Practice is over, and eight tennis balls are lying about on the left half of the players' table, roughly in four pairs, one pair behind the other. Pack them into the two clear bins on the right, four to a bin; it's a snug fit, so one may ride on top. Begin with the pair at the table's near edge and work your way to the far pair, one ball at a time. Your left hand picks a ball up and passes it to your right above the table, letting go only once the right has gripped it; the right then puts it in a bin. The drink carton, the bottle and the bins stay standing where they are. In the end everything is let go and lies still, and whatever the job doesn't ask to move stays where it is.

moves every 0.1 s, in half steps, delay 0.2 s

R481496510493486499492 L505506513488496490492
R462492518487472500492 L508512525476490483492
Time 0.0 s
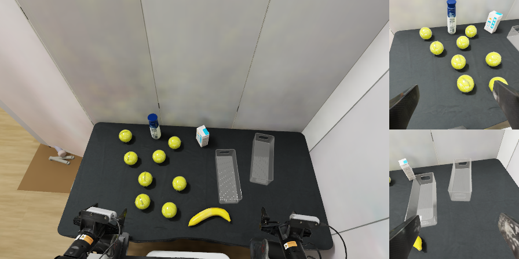C556 R581705302506552585599506489100 L433704303517557580598497481100

R446486526482460500500 L511518535466486477500
R441484529480456501500 L514516540465484476500
R439482530481456503500 L520516542466482475500
R437482531481456503500 L518516543467480476500
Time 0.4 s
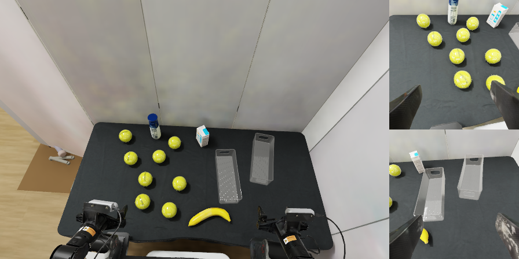C556 R574704305491559581600506506093 L435708307518569570598485489093

R435482532484454504500 L520518542466478477500
R433484533485454506500 L522520543466476477500
R432484533486454507500 L524526542467476481500
R431482536486454507500 L523528540467474484500
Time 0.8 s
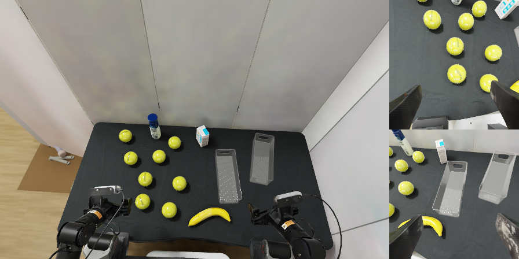C556 R564702310471566570595510530093 L437713312519581555596474505093

R431480541489456510500 L520534539467472488500
R431480545492456511500 L521536536467472488500
R426482548494456514500 L524542533468472490500
R424484549492454515500 L526544532467472493500
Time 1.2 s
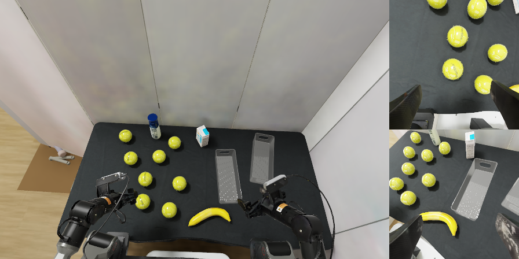C556 R553699316452569554584518552093 L440720317519590539592470525093

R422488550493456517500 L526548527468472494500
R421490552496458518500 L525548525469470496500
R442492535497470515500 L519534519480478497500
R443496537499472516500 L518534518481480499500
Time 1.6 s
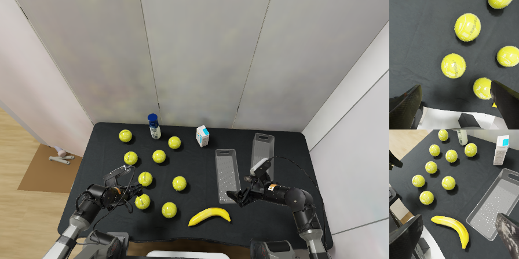C556 R541698324435567536567527569093 L443730320515596522587476544093

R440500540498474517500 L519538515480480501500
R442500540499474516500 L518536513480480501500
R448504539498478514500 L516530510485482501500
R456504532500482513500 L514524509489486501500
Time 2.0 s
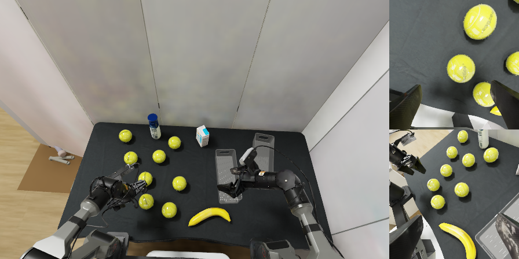C556 R532699330425562524553535577093 L445737321512599510581484556093

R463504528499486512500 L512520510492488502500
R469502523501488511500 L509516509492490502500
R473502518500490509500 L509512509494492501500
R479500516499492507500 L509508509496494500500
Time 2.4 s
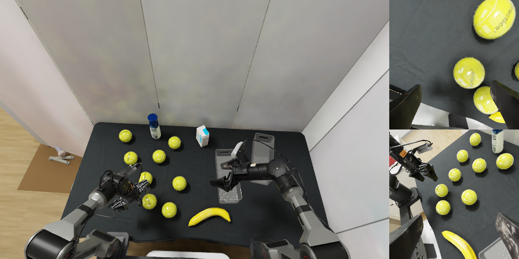C556 R526700334420557517545538581093 L446741321510599504577490563093

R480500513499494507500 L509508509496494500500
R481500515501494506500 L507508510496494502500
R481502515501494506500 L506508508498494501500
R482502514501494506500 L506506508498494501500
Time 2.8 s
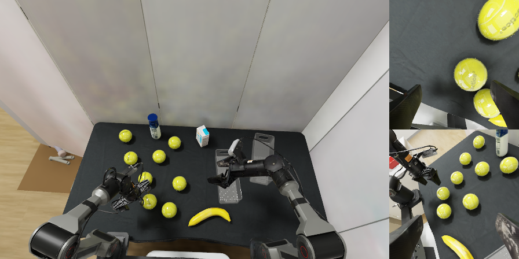C556 R523701336418555515541539582093 L447743321509600501576493565093

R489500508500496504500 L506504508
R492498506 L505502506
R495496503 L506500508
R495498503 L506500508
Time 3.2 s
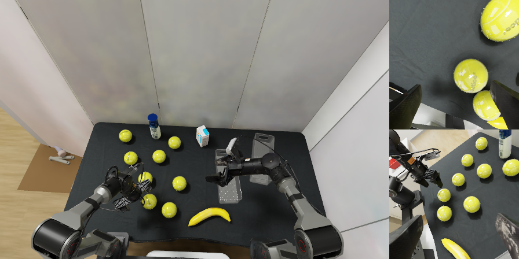C556 R522701338417554514539540583093 L447744321509600500574494567093

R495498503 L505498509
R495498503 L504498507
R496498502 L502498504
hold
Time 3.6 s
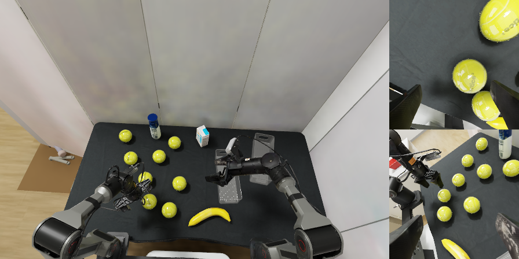C556 R521701338417553514539540583093 L448744322509600500574494567093

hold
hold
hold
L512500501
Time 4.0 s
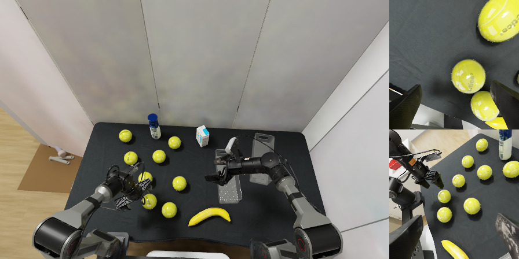C556 R521701339416553514539540583093 L448744322509600500574493567093

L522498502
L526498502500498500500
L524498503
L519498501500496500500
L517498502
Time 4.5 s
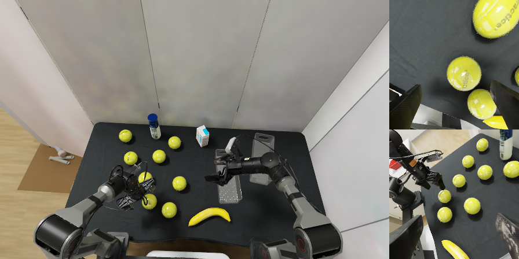C556 R521701338416553513538540583093 L451743322509600500574494567093

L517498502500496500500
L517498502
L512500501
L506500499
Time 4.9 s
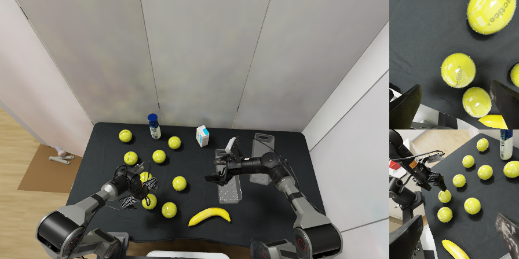C556 R521701338416553513538540583093 L455743322509600500573494569093

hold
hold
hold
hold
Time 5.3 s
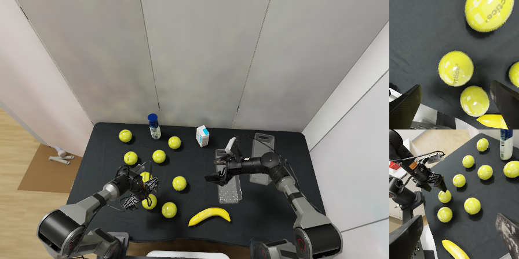C556 R521701338416553513538540583093 L455743322509600500572494569093

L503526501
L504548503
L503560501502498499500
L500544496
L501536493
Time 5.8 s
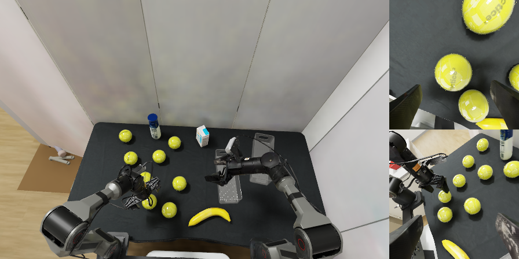C556 R521701338416553513538540583093 L456748324509600501572493569093

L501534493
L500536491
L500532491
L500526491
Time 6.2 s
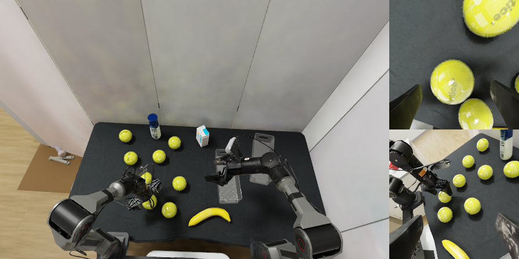C556 R521701338416553513538540583093 L456754324509600503572492569093

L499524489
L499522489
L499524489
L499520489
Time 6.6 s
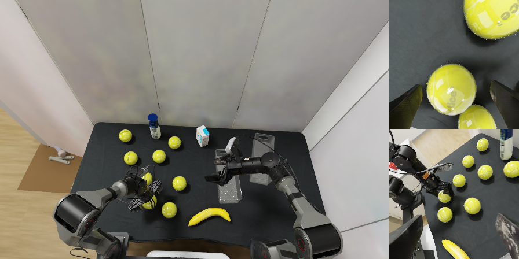C556 R521701338416553513538540583093 L457757325509600503572492569093

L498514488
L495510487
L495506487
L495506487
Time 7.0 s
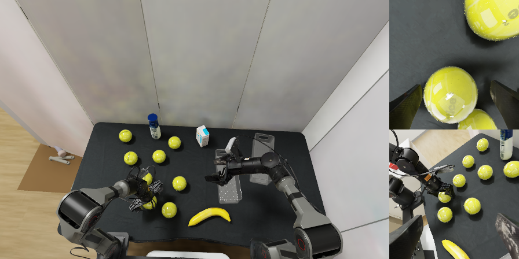C556 R521701338416553513538540583093 L457759325509600503572491569093

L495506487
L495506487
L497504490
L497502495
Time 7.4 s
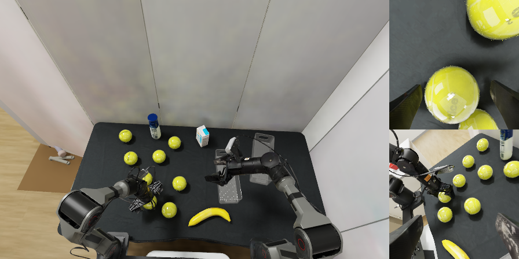C556 R521701338416553513538540583093 L457759324509600502572492569093

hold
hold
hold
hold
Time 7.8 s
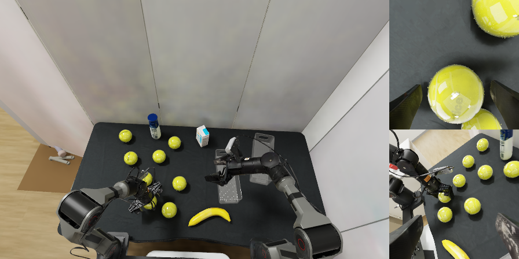C556 R521701338416553513538540583093 L457760323509600501572493569093

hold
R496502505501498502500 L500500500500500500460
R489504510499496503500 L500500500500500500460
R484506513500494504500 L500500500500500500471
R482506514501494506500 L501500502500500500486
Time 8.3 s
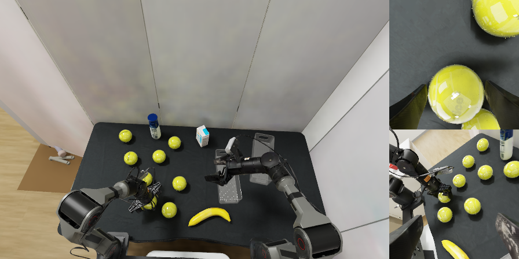C556 R521701339416553512538540583093 L457760323509600501572493569064

R483506511501494506500 L501500502500500500486
R483506511501494506500 L501500502500500500486
R484506513501494506500 L505476504506502486490
R482506514501494506500 L507454505510502472490
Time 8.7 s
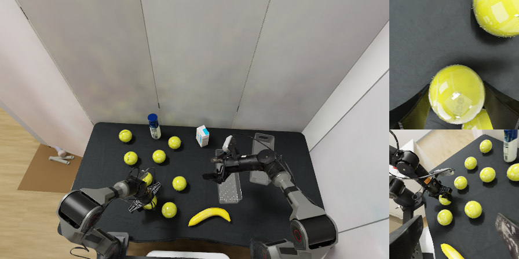C556 R518703341414550510534542584093 L457760323509600501572493569064

R481506512501494506500 L522434516515504460490
R483506511501496506500 L532424522516506458490
R485504510500496504500 L544426529516506462490
R487504509500496504500 L552428534514508466490
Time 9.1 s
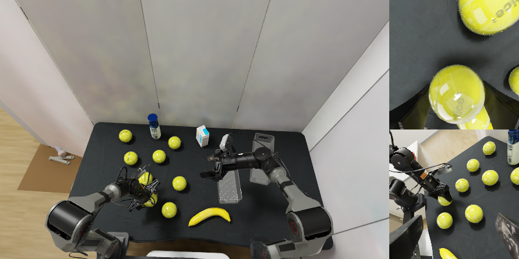C556 R515705343412547507530543585093 L459751326527596508569475567064

R489504508 L554432539514506470490
R488504506500496504500 L559432544516506469490
R489504508500496504500 L562430545515504468490
R490504507 L554438539514504470490
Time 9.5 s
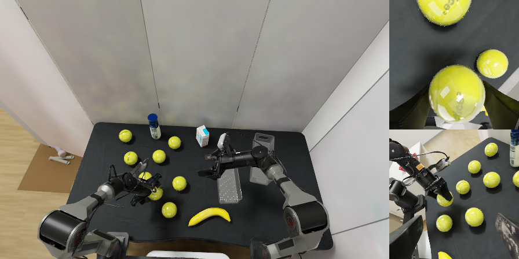C556 R513706345411546506528543586093 L467742331543589513566459563064

R489506508503496505500 L556438538513504468490
R486506507503496505500 L561438538514504466490
R489504506 L552448531511504469490
R489504506500498504500 L555448532511504469490
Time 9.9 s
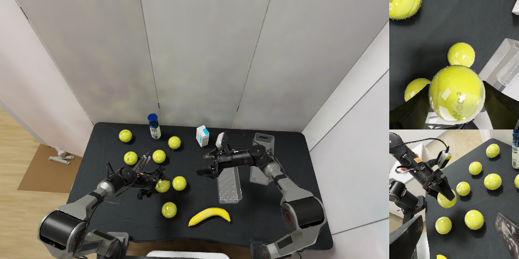C556 R511707347410544504525544586093 L476734337557580519558444559064

R489504508500498504500 L560444536512504467490
R490504507 L552450529511504469490
R489504506502496504500 L549452529510504472490
R491504505 L547456525509506475490
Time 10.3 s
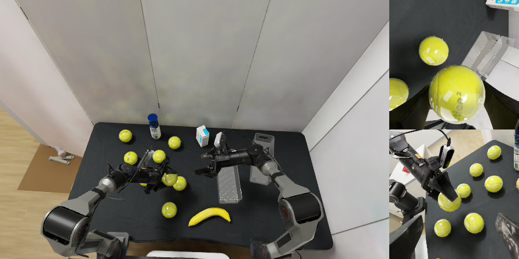C556 R510708348409542503524544586093 L484728342569568522548433556064

R493504504 L545458526510506477490
R493502504500498504500 L541460522509504479490
R494500501 L532466515507504483490
R494500501 L531470511506506486490
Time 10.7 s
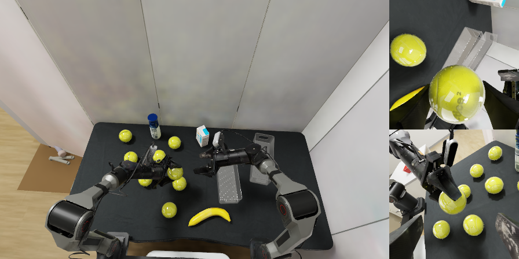C556 R509709349409541503523544587093 L489724346576561524542427554064

R494500501 L527470508507506487490
R494502501 L527472508505506488490
R495502503 L527472508505506488490
R495502503501498502500 L526472507505506488490
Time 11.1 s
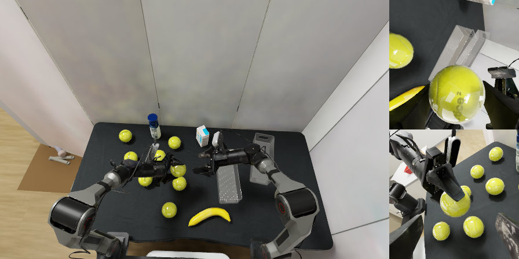C556 R508710349408540502522545587093 L492722348579556525537423552064

R496502505 L526472507505506488490
R496500502 L522474504506504490490
L519476501504504491490
L514478502503504494490
